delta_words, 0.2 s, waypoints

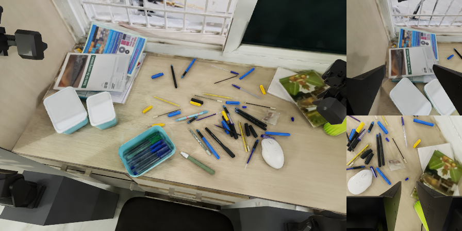R 435 437 294, -15 93 33, 69 -14 71, 26. L -393 325 397, 8 67 74, 99 2 -13, 86. Camera 600, 0 88 48, 100 0 0

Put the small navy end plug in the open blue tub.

R right 11 down 32 away 2 tipnear 7 ccw 13 tipright 6 open 1 L right 0
